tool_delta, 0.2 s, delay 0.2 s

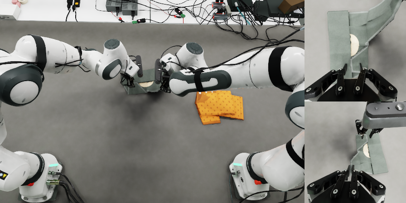R 82 900 459, -28 96 -1, -1 0 100, 11. L -92 987 537, 19 98 -2, 13 -4 -99, 49. Camera 1023, 3 92 39, 100 -3 0

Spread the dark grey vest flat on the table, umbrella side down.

R501501500500500500489 L501495500505499499460
